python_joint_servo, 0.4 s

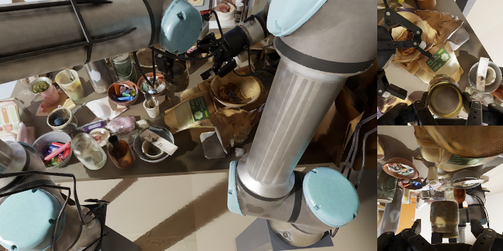R joints 75 -78 110 -65 -39 -153, 409 -61 205, -32 88 -34, -94 -34 0, 88. L joints 36 -90 106 -106 -90 -110, 386 -5 229, 0 0 -100, -83 56 0, 64. Camera -123 -10 724, 53 -3 -85, -8 -100 -1
right.servo_j([1.317, -1.360, 1.923, -1.140, -0.684, -2.679])
right.gripper.move(0.088)
left.servo_j([0.624, -1.577, 1.847, -1.847, -1.572, -1.922])
left.gripper.move(0.064)

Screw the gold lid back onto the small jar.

right.servo_j([1.312, -1.360, 1.920, -1.134, -0.688, -2.682])
left.servo_j([0.624, -1.577, 1.847, -1.847, -1.571, -1.921])
left.gripper.move(0.024)
